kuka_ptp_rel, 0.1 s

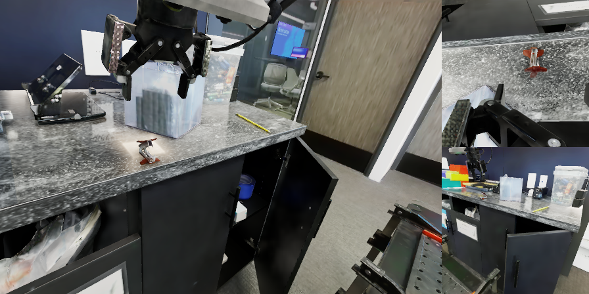R joints 17 35 16 -88 -22 134 43, 669 356 129, 25 0 -97, 0 100 0, 89. Camera 337 503 218, 67 -62 -42, -62 -77 14

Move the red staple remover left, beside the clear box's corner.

PTP_REL {A1 -0.01, A2 0.03, A3 0.01, A4 0.07, A5 0.00, A6 -0.04, A7 0.00}
GRIP(88.4)
